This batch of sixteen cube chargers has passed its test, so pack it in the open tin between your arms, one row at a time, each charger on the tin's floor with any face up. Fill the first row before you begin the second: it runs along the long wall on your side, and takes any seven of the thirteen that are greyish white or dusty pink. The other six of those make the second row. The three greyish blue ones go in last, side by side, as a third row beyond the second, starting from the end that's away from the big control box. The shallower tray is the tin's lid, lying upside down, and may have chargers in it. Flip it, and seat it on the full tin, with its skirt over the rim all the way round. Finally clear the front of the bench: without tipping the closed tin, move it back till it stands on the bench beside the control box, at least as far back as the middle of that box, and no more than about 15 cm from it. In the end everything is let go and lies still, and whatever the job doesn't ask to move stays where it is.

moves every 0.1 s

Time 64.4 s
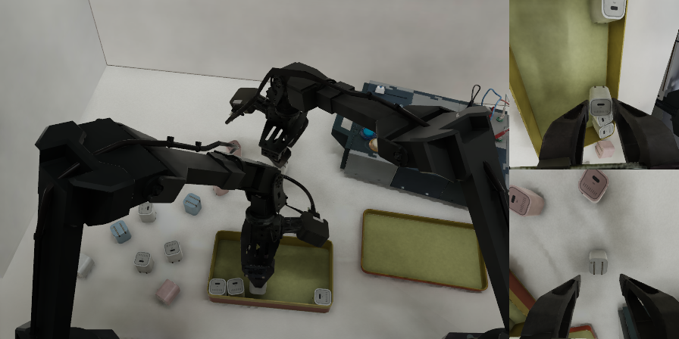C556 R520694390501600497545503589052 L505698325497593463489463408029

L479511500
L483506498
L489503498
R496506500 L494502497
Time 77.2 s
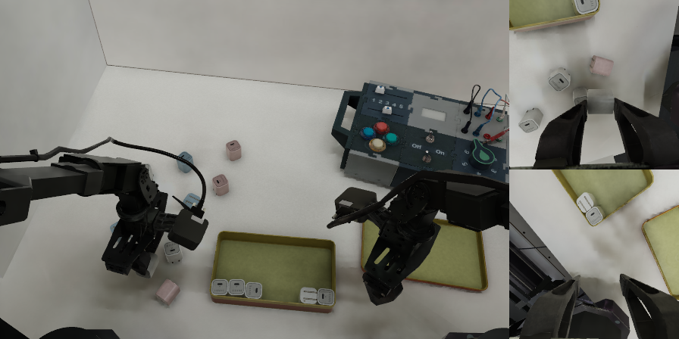C556 R556674311490596475567525570052 L458688328496598482473482405034

R525502494503515496500 L539498501497497500490
R523502495503514497500 L536498501497498500490
R523502494502514496500 L537498500497499500490
R526503494502516496500 L540498501497498500490
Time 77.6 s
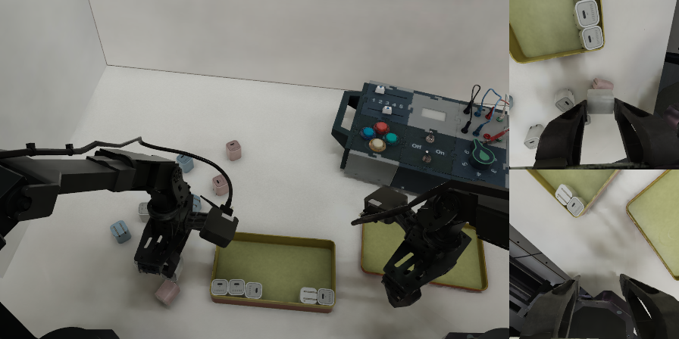C556 R564674310490598481579519558052 L470688327496597477477477405034

R523502494502514496500 L537498501497499500490
R524503494502515496500 L538498500497498500490
R525503492502516496500 L541497500497497500490
R523503493501514496500 L537497500
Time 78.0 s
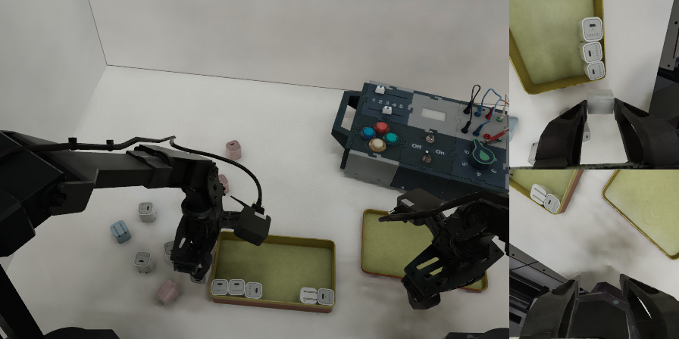C556 R572674308490599487589514543052 L482688325495596472481472406034

R523503493501514496500 L539498500498499500490
R526503493502516495500 L542499500497498500490
R523503494501514496500 L538498500497498499490
R521503494501513496500 L536499500498499499490
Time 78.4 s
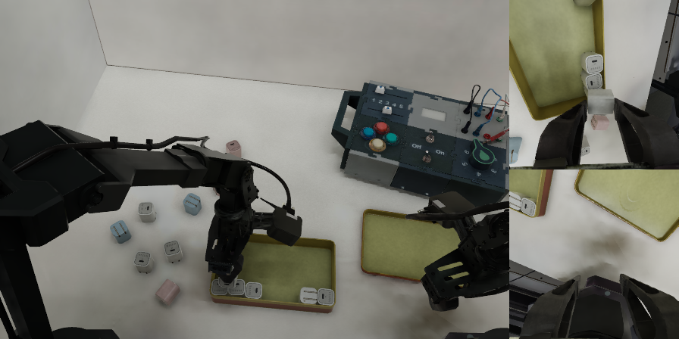C556 R580674307493599492595509528052 L494688324494595468484467407034

R520503493500512497500 L534499500498498499490
R518502494500512497500 L532500500
R515503495500510497500 L528499501499499499490
R510503495499507498500 L521498502
